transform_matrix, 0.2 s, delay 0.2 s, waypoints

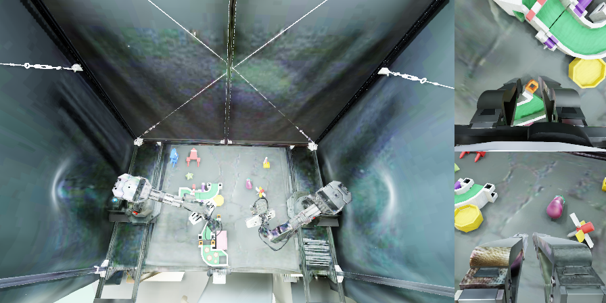R -12 -146 135, 75 32 -58, 37 -93 -3, 4. L -38 118 90, 10 7 -99, 66 -75 1, 23. Camera -234 9 1226, 45 -1 -90, 2 -100 2
right matrix: 0.544 0.372 0.752 -0.012 0.194 -0.928 0.319 -0.146 0.816 -0.028 -0.577 0.135; gripper: 0.004
left matrix: 0.742 0.664 0.096 -0.038 0.660 -0.748 0.071 0.118 0.119 0.011 -0.993 0.090; gripper: 0.023

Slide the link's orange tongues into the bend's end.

right matrix: 0.528 0.373 0.763 -0.012 0.215 -0.928 0.305 -0.149 0.822 0.004 -0.570 0.127; gripper: 0.005
left matrix: 0.880 0.455 0.138 -0.054 0.455 -0.890 0.034 0.114 0.138 0.032 -0.990 0.089
